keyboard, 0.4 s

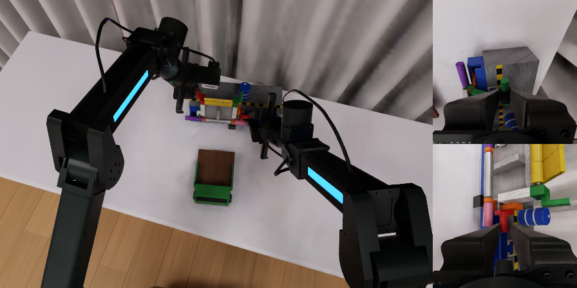R 93 677 364, -44 60 67, 7 -72 69, 14. L -55 663 437, 36 92 17, 10 -22 97, 14. Camera 763, 0 92 39, 100 0 0

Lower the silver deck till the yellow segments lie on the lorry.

R> r3 w3 x1 L> x14
